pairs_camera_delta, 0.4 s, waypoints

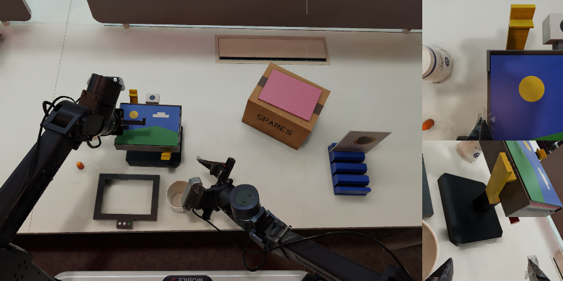R -33 77 858, -65 -50 56, 36 -86 -35, 58. L -236 -49 861, -4 -7 100, 100 4 4, 0. Camera 957, 6 -41 -91

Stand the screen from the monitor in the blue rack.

R: position x=+2 y=-23 z=+0 rotation rx=+15.2 ry=+0.7 rz=-7.6 grip=-9 | L: position x=+0 y=+0 z=+0
